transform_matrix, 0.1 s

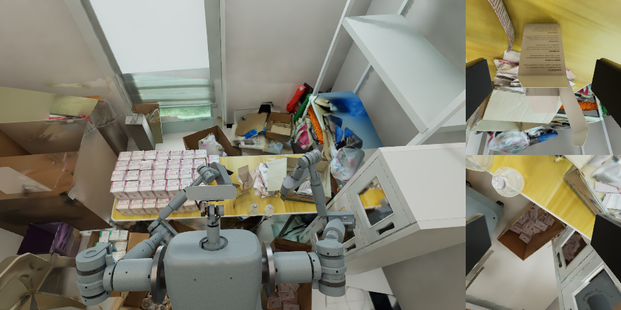R 405 -384 237, -2 0 -100, 56 -83 -1, 88. L 547 -95 143, 21 -54 -81, 93 36 0, 88. Camera -117 -45 1415, 55 -3 -83, -5 -100 1
right matrix: 0.829 0.559 -0.024 0.405 0.559 -0.829 -0.005 -0.384 -0.023 -0.010 -1.000 0.237; gripper: 0.088
left matrix: -0.292 0.933 0.211 0.547 0.759 0.360 -0.542 -0.095 -0.581 0.002 -0.814 0.143; gripper: 0.088

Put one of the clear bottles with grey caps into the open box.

right matrix: 0.875 0.484 -0.024 0.410 0.485 -0.875 0.007 -0.348 -0.018 -0.017 -1.000 0.226; gripper: 0.087
left matrix: -0.292 0.933 0.211 0.547 0.760 0.360 -0.542 -0.095 -0.581 0.002 -0.814 0.143
